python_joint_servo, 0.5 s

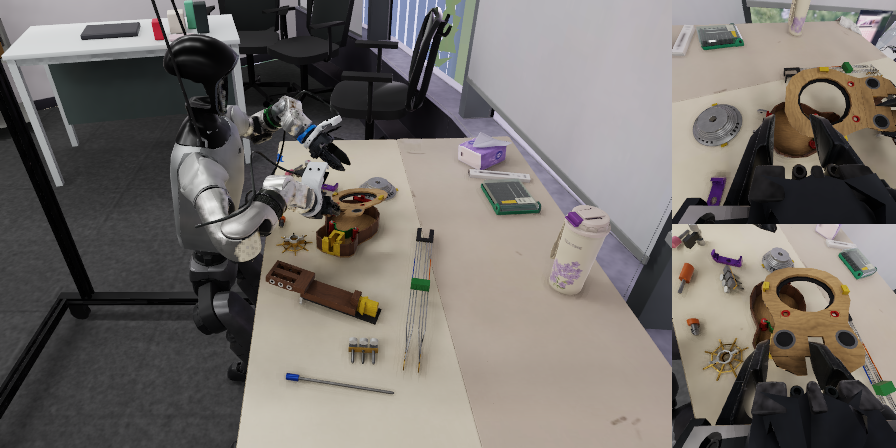R joints -60 -76 46 -44 78 48 -3, 255 -39 133, 42 63 -65, 89 -41 19, 43. L joints -25 57 8 -37 -112 62 45, 294 122 161, 76 -39 -53, -37 -92 14, 39. Camera 257 -963 768, 1 81 -59, 100 -2 0
right.servo_j([-1.046, -1.328, 0.801, -0.760, 1.357, 0.832, -0.058])
right.gripper.move(0.043)
left.servo_j([-0.430, 1.000, 0.139, -0.647, -1.951, 1.085, 0.783])
left.gripper.move(0.039)

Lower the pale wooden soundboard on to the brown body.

right.servo_j([-0.766, -1.161, 0.926, -0.669, 1.141, 0.595, -0.069])
right.gripper.move(0.027)
left.servo_j([-0.465, 1.139, 0.141, -0.524, -1.848, 1.240, 0.367])
